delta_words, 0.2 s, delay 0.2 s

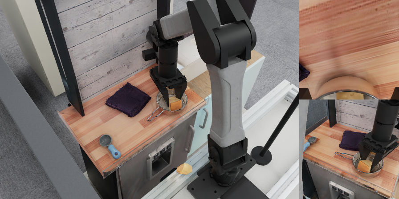R 76 688 555, 3 100 -9, 92 1 38, 34. Camera 706, 0 77 64, 100 0 0

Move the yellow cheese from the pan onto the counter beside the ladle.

R left 8 up 51 away 8 tipaway 2 ccw 1 tipleft 1 close 11
